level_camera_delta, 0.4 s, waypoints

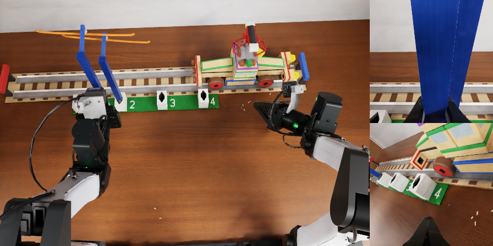R 206 794 374, -75 33 57, 63 62 47, 0. L -226 737 378, -8 19 98, 100 0 8, 16. Camera 899, 0 93 37, 100 0 0

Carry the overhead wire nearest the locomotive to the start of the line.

R500500500 L393498546513506504484
